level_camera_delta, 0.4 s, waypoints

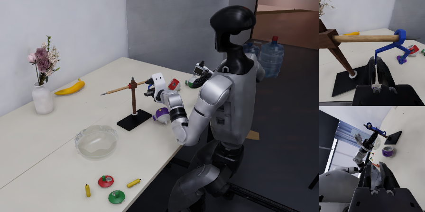R 159 583 1131, -82 8 -57, -18 91 38, 17. L -42 581 1076, -52 25 82, 84 -1 54, 3. Camera 718, 0 52 85, 100 0 0

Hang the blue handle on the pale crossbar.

R500500500500500500499 L498502499500498501497
